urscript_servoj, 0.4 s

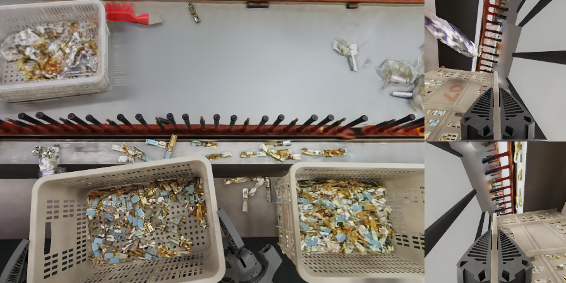R joints -118 -7 15 -129 102 -38 29, 298 -133 321, 88 47 8, -2 21 -98, 15. L joints 124 10 -40 -107 -115 50 -49, 219 399 321, 98 -20 8, -4 21 98, 16. Camera 329 -97 1004, 27 -2 -96, 0 -100 2
servoj([-2.0533, -0.1263, 0.2652, -2.2583, 1.7861, -0.6642, 0.5108]) # right
rq_move(222) # right
servoj([2.1619, 0.1799, -0.6985, -1.8667, -2.0066, 0.8694, -0.8540]) # left
rq_move(220) # left

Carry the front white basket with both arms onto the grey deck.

servoj([-2.1979, -0.1390, 0.4344, -2.4661, 2.0198, -0.6888, 0.3769]) # right
rq_move(255) # right
servoj([2.3395, 0.0782, -0.7664, -2.1674, -2.1669, 0.8414, -0.7024]) # left
rq_move(255) # left
